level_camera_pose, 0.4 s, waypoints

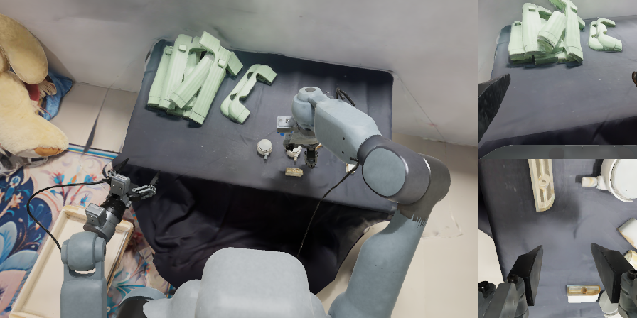R 251 1095 510, 21 98 -4, 11 2 99, 46. L -260 1006 453, 35 24 91, 93 1 -36, 101. Camera 1168, 1 91 42, 100 -2 0
R563774378521598496511502599046 L435752363535524591593501464101

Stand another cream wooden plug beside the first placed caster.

R580776381541591494512501599060
